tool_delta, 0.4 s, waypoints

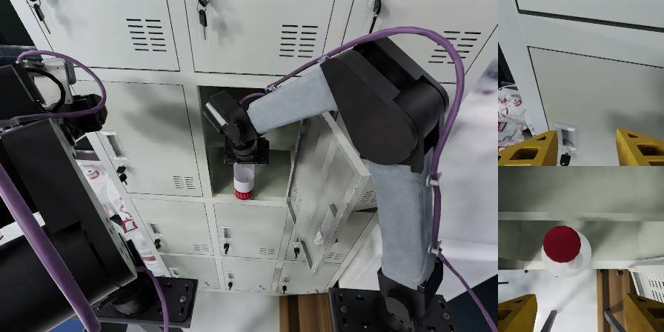R 6 500 505, 8 82 56, 100 -5 -6, 56. L -336 325 471, -11 32 94, 99 -8 15, 35. Camera 525, 1 73 68, 100 -2 0

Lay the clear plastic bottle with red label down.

R518485504506506505500 L500500500499500500500
